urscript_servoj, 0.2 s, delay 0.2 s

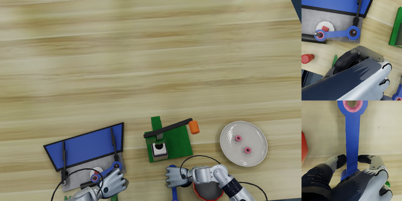R joints -23 -37 33 -3 -72 -59 11, 193 -27 29, 7 6 -100, -1 100 6, 16, tips 10 80 134, 12 109 133, -1 78 86, -15 79 84, -29 84 78. L joints 37 83 21 -31 60 -36 15, 192 175 134, 29 4 -96, 36 -93 7, 28, tips -5 79 133, -8 120 132, 4 82 83, 18 84 81, 32 88 73. Camera 71 45 1030, 43 0 -90, -5 -100 -2
servoj([-0.4063, -0.6446, 0.5706, -0.0556, -1.2611, -1.0213, 0.1975]) # right
rq_move(210) # right
set_thumb([0.010, 0.080, 0.134]) # right
set_index([0.012, 0.109, 0.133]) # right
set_middle([-0.001, 0.078, 0.086]) # right
set_ring([-0.015, 0.079, 0.084]) # right
set_little([-0.029, 0.084, 0.078]) # right
servoj([0.6415, 1.4531, 0.3742, -0.5406, 1.0421, -0.6229, 0.2632]) # left
rq_move(178) # left
set_thumb([-0.005, 0.079, 0.133]) # left
set_index([-0.008, 0.120, 0.132]) # left
set_middle([0.004, 0.082, 0.083]) # left
set_ring([0.018, 0.084, 0.081]) # left
set_little([0.032, 0.088, 0.073]) # left

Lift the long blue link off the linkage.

servoj([-0.3931, -0.6292, 0.5865, -0.0301, -1.3926, -1.0133, 0.0789]) # right
rq_move(255) # right
set_thumb([0.011, 0.080, 0.134]) # right
rq_move(166) # left
set_thumb([-0.005, 0.079, 0.132]) # left
